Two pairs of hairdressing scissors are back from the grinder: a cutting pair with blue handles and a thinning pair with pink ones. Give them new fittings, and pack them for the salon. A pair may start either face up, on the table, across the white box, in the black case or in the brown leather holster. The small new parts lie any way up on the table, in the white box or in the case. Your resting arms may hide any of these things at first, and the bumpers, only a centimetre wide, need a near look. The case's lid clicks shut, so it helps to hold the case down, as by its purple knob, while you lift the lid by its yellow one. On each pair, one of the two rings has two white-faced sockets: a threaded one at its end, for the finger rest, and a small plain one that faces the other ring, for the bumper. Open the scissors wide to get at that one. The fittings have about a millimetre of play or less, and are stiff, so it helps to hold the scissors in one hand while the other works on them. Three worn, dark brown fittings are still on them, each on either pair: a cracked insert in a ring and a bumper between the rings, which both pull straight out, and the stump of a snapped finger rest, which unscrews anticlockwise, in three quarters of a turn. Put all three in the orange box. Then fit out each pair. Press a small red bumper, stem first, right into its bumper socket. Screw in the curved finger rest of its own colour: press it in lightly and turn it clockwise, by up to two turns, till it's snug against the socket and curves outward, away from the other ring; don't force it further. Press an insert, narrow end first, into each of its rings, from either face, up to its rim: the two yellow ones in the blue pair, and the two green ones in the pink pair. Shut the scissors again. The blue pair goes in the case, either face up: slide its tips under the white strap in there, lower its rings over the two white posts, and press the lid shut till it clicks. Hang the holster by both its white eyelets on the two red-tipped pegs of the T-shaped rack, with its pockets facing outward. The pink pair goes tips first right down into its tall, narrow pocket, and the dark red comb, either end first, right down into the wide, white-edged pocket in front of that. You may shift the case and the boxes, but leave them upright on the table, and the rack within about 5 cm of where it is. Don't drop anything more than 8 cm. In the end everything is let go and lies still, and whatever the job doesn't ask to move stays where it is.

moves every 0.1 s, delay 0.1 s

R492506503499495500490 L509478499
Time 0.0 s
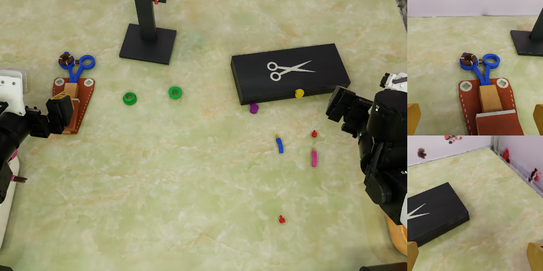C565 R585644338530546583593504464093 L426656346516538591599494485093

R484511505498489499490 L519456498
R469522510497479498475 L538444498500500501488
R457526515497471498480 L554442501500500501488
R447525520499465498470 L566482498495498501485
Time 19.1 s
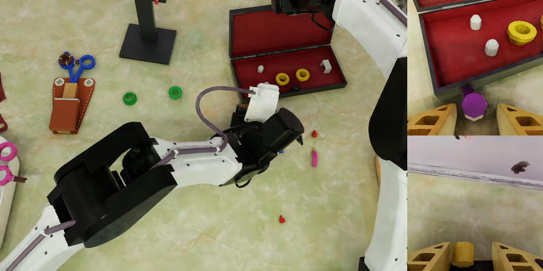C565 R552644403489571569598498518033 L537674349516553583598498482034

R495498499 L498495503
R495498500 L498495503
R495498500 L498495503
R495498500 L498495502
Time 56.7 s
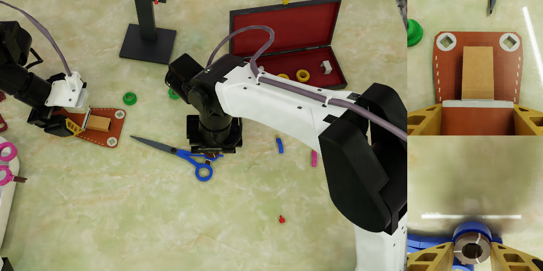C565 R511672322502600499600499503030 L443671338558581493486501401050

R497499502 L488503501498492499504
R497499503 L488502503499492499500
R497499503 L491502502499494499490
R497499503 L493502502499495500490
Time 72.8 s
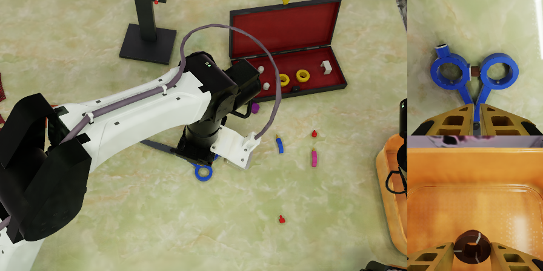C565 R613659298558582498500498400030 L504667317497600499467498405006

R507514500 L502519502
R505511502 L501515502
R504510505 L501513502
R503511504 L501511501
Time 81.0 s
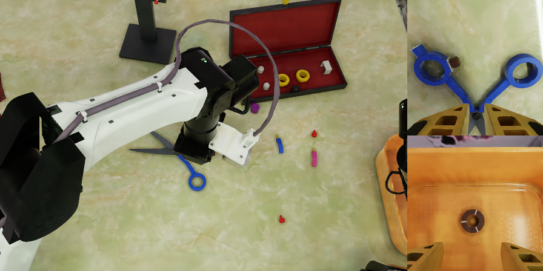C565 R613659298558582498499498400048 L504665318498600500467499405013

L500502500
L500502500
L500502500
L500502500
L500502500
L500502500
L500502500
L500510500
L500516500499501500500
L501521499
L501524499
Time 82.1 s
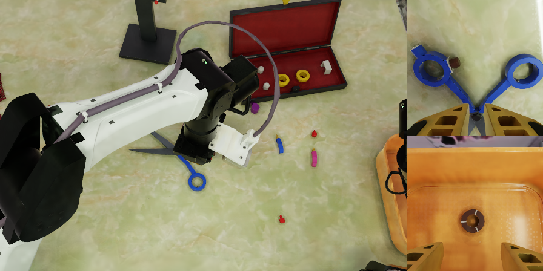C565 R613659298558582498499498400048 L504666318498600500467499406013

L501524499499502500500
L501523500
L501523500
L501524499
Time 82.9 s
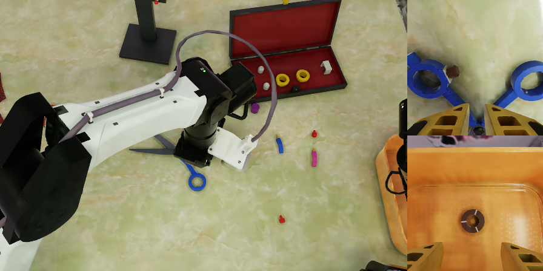C565 R613659298558582498499498400048 L504670318500600501465501406013

L499521498
L499520498498500502500
L499520497497500502500
L498520497497500502500
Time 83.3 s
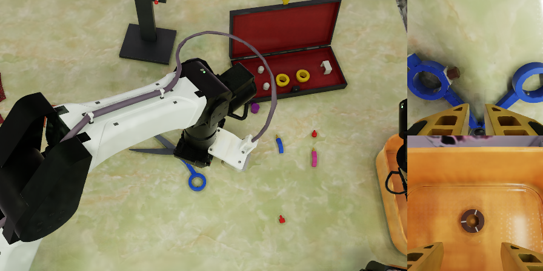C565 R613659298558582498499498400048 L505671319500600502465502406013

L498518497497500502500
L499511498
L501503500
hold
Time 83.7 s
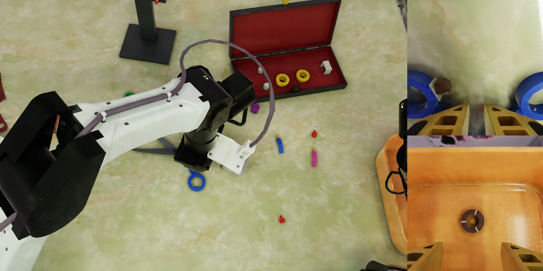C565 R613659298558582498499498400048 L504675318498600499465499406013

hold
L501500500500500499508
L501501500500500499508
L500502499500500500515
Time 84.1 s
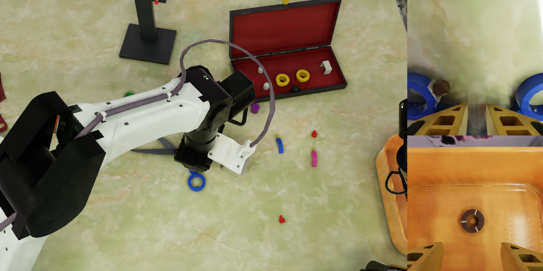C565 R613659298558582498499498400048 L504675318499600500465499406020

L498503499500500501511
L497504499499500501518
L496504499499500502513
L495505498499500502519
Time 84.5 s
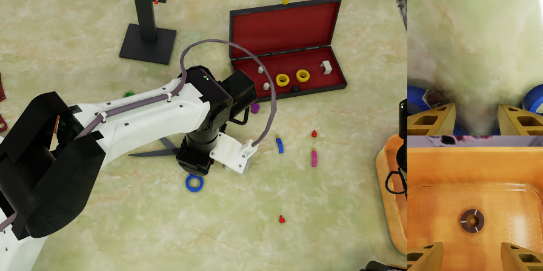C565 R613659298558582498499498400048 L506675318500600500465500406038

L494505498499499503513
L493505498499499503517
L493506498499499503511
L493506498499499503514
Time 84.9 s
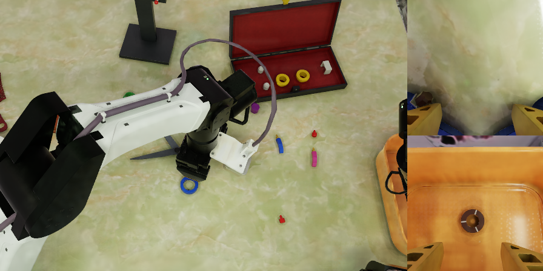C565 R613659298558582498499498400048 L506675318501600500464501407061

L493507498499499503509
L493507498499499503506
L492509498499499504500
L492509498499499504500
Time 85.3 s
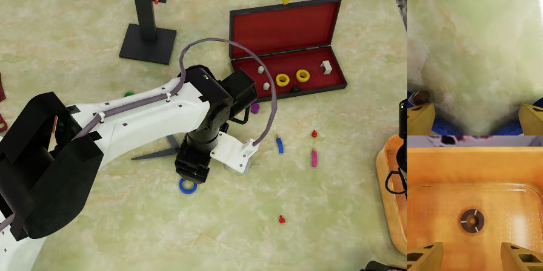C565 R613659298558582498499498400048 L506674318501600500465501407070

L492509498499499504500
L492509498499499504500
L492509498499499504500
L492509498499499504500
L492509498499499504500
L492509498499499504500
L492509498499499504500
L492509498499499504500
L492509498499499504500
L492509498499499504500
L492509498499499504500
L492509498499499504500
R493491507499495501500 L492483498499499504500
R487481515499490502500 L492457498499499504500
R474469530497480505495 L490448498499498501500
R463460539495472507495 L489445500500496498500
R449471542491465509493 L479452498499492491485
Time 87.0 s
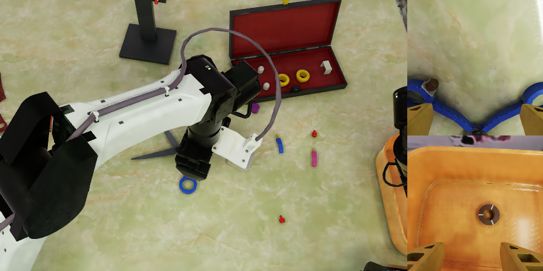C565 R608653305557582506510500401046 L506669318500600499464500407072

R439486538488461510500 L475453498499488485485
R431498532485458509494 L467457501498481476483
R427500530486457509500 L468462505499477468491
R423498527488456509494 L471471507500474462487
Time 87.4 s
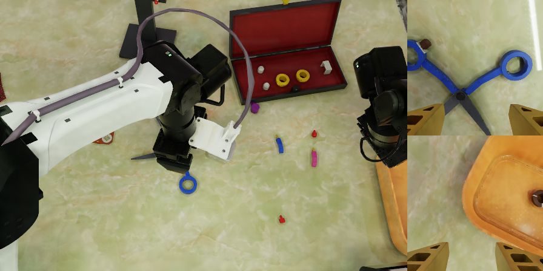C565 R589648320546586521549495413038 L495660316511599496475499403051

R421497524490457508500 L476476510501473458492
R419498517490457508494 L483483513503474458487
R417498513491457507500 L489486516504476459491
R416497507491458507495 L496496517506481464494
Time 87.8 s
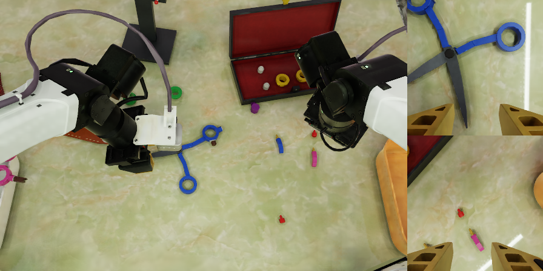C565 R565649327530591530582492443031 L480661314541591500504498400035

R414496503492458507500 L501502518507485469500
R416501497493460507495 L506503518508490476500
R419505491493461506500 L508500519509493480500
R425521487493464506500 L510492520509495485500
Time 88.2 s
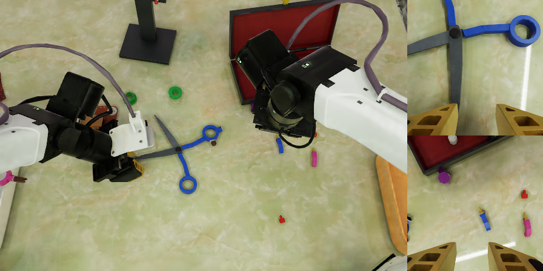C565 R539650328514594531598492482025 L476669314560580507519495402032

R428532488495466507500 L508489517507497489500
R440534491497473508500 L507487514505498492500
R451532493498478508500 L505487512503498494500
R468520497499486506500 L504489509502498495500
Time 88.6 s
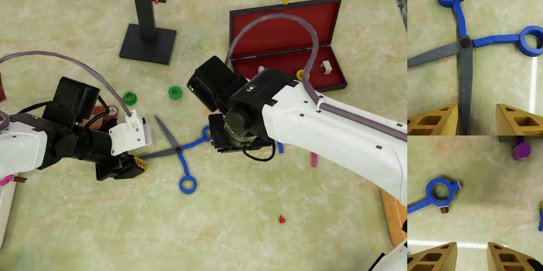C565 R521660322503596528599493513024 L478669316565575512520498402032

R479509500499491506500 L503490509502498495500
R486502501500495505500 L503490508502498496500
R489501500499496505500 L502492506502499497500
R491501499499497504500 L502494504
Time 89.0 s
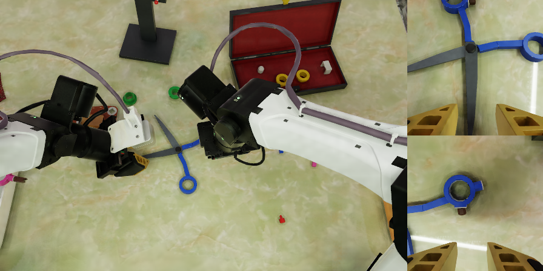C565 R517663322499596528598495520024 L478668318567573513522498402032

R491502499499497504500 L501495503
R493502499499498503500 L501495503
R495502499 L501496503
R497501498 L501496503
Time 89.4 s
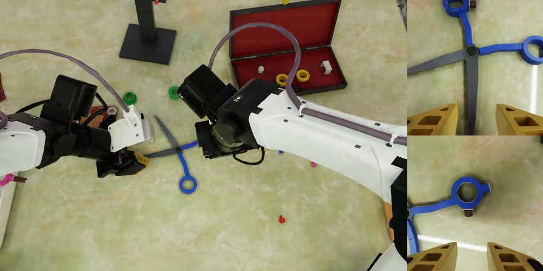C565 R515663322495596528597498522024 L478668318568572514522498403032

R499501499 L501496503
L500497502
L500498501
hold
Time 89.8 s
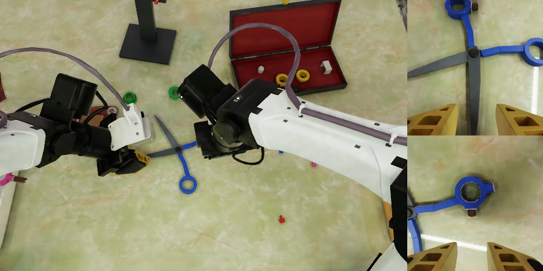C565 R514663322495596527597499523024 L479667318568572514522498403032

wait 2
R498508504500499499500 L506505502
R496515507 L511510504
R495519509 L515514506
R495516509 L515518505
R496510509 L512520503498499502500
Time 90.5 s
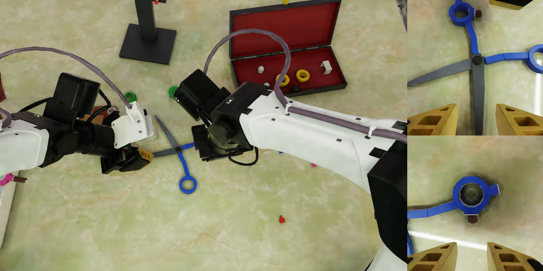C565 R513668323496597525597497524024 L481667320569570515522500402032

R498508508 L509518503499498503500
R500508507 L507516504499498503500
R501507506 L506516503499498503500
R501507506 L506517503499499503500
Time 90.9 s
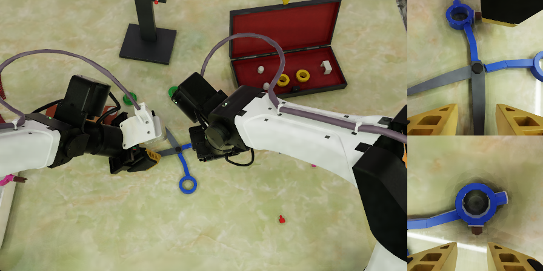C565 R512672324496596526597498525024 L484669321570570515522499403032

R501507507 L506517502499499503500
R501507506 L505517501499499503500
R502505505 L503515500499499503500
R502502504 L502513500499499503500
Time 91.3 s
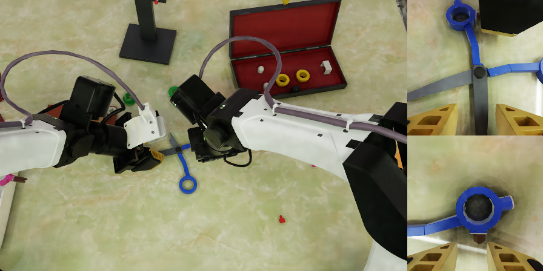C565 R512674324495596526597498525024 L485671322570570516523499403032

R502500504 L501513499498499503500
R503500503 L501514498498499503500
R503500503 L501514498498499503500
R503500502 L500512498498500503500
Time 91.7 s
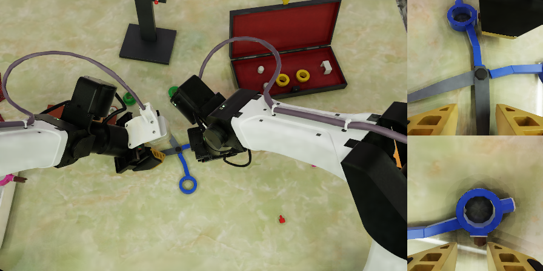C565 R512674325495596527597498525024 L486672322569570516523499403032

R502500502 L499507499
L499503500
hold
hold
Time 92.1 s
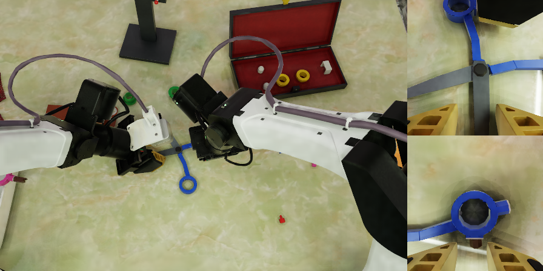C565 R512674325495596527597498524024 L486674322568572515524498403032

hold
L500500499500500500469
L500500499500500500469
L500500499500500500488
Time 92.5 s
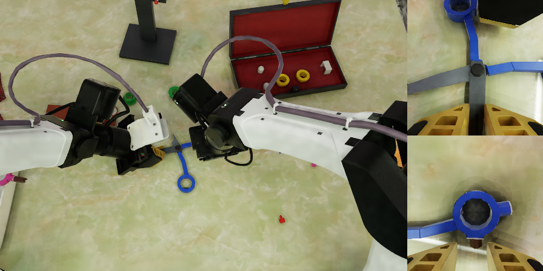C565 R512674325495596527597498524024 L486674322568572516524499403013

L500500498500500500489
L500500498500500500489
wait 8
R501499501
R502499502
R502499502
hold
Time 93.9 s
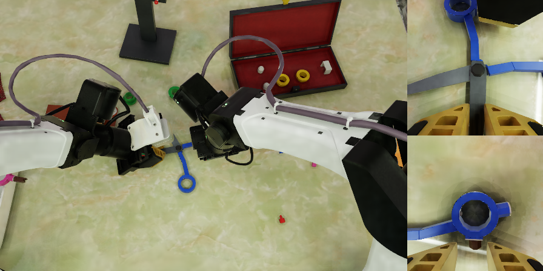C565 R513674326495596527597498524024 L486674322568572516524499403013

hold
hold
hold
R499499500500499501475
R499499500500499501475
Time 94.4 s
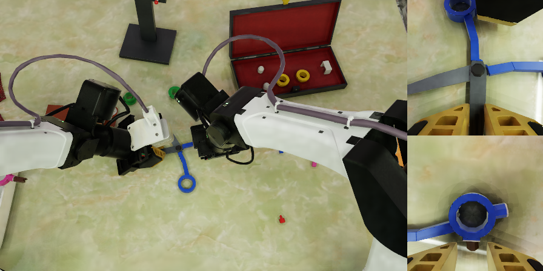C565 R513674326495596527597498524016 L486674322568572516524499403013

R499499500500499501491
R499499500500500501492
R499499500500500501492
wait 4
R500499497
R501499494
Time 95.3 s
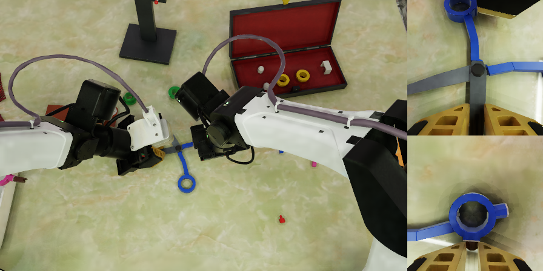C565 R513674326495596526597498525009 L486674322568572516524499403013

R501499492
R502498490
R504498488
R504498486
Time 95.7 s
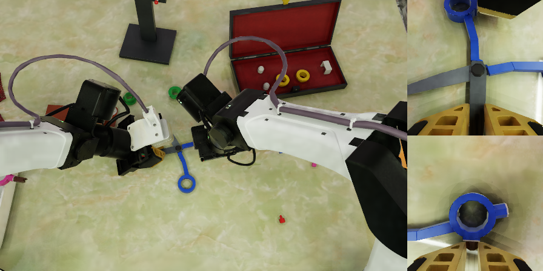C565 R513674326493596528597500525009 L486674322568572516524499403013

R504498486
R504498487498500498492
R504498488498500497492
R504498488498500497492
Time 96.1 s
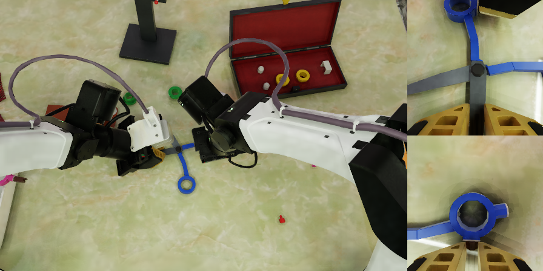C565 R513674325492596529597500525009 L486674321568572515523499403013

R504498489498501497492
R504498489498500497492
R503498490498501498492
R503498491498500498492
R502498495 L500501502
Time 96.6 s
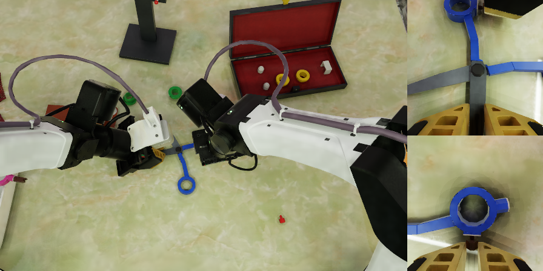C565 R513674322494596527597499526009 L486674321568572515523499403013

R503498501 L500500502
R502498503 L500500502
R501498504 L500500502
R500498504 L500501502
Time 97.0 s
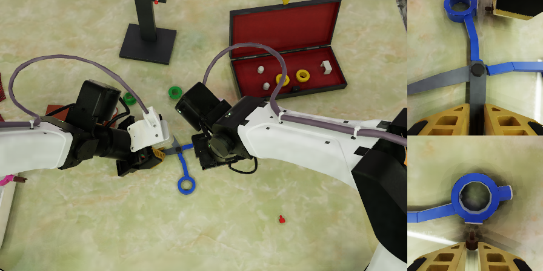C565 R514674321495596526597498526009 L486674321568572515523499403013

R500498504
R499498503
R499498503
R499498503
R499498503
R499498503
R499476503
R499455503
R504449502501504501492
R511455501501507500492
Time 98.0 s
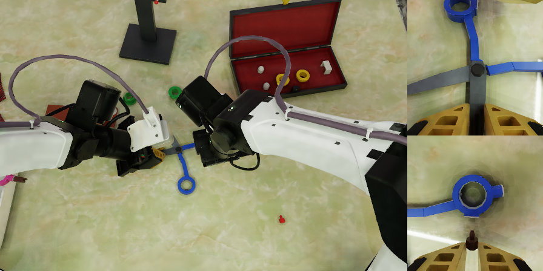C565 R513667322494596527597499525009 L486674321568572515523499403013

R529462494499514498492
R542463491497519496492
R555463491498527496492
R564463492500533496492
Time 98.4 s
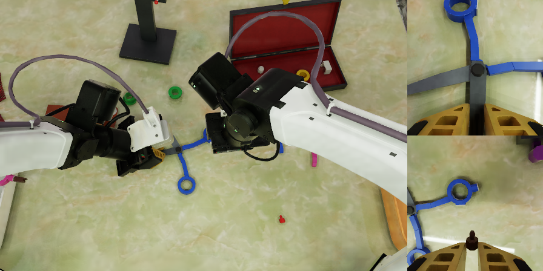C565 R522652321496596528600502509009 L486674321568572515523499403013

R576478491501539495492
R584493488500543494492
R590505484498546493492
R590508483497547493492
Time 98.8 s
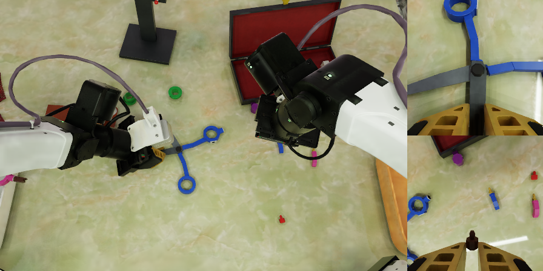C565 R542644321505595530596503473009 L486674321568572515523499403012

R588506485498546493492
R587505485499546494492
R587505484498545494492
R586505482498544494492
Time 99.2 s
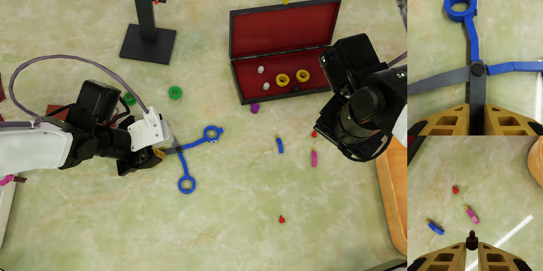C565 R571645318520595523570502429009 L486674321568572516523499403012

R582509482497542494492
R578513482497540495492
R569530484497536495492
R562547488496532496492
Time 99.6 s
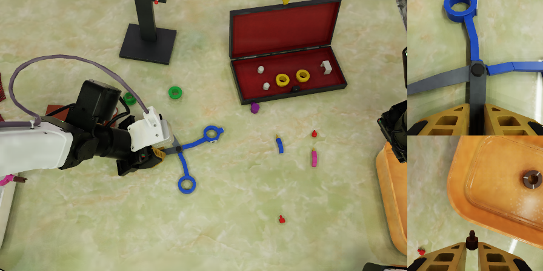C565 R600646312530595509524502403009 L486674321568572516523499403012

R547554494496523496492
R537548502499517496492
R524529508502510495492
R515516509502505495492
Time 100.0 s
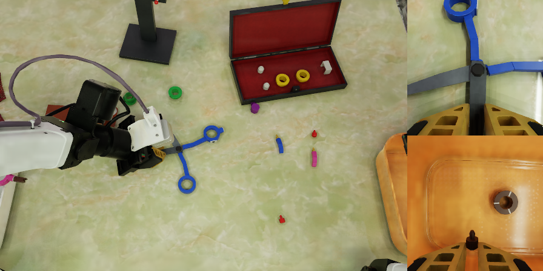C565 R611659309530595498503497400009 L486674321568572516523499403013

R510509507501502495492
R507508503499501496492
R507509500498501496492
R506509499497501496492
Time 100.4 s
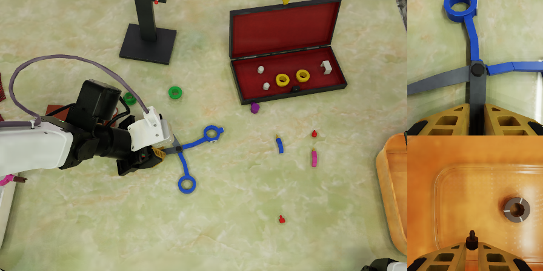C565 R612660311532595501501501400009 L486674321568572516523499403013

R505508499497500497492
R503505499
R502502500
hold
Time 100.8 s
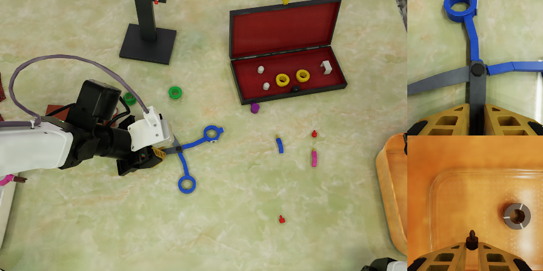C565 R614662311534594498500498400009 L486674321568572516523499403013

hold
hold
hold
R501506499
R503511499
